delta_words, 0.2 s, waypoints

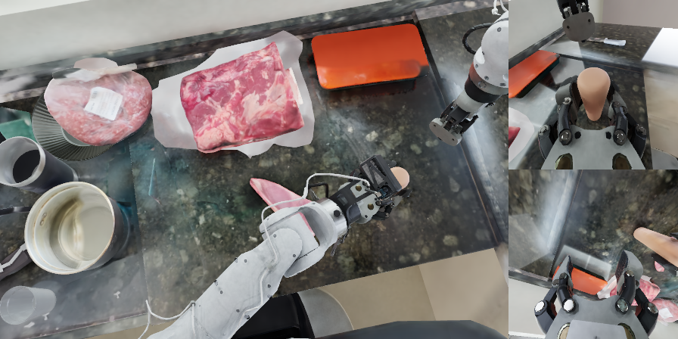R 385 666 277, 11 98 -14, -75 0 -66, 83. L 270 700 175, 85 19 49, 50 0 -87, 45. Camera 845, 0 96 27, 100 0 0

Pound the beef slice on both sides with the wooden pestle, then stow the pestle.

R right 0 close 1 L left 24 up 31 near 7 ccw 1 tipright 1 close 45
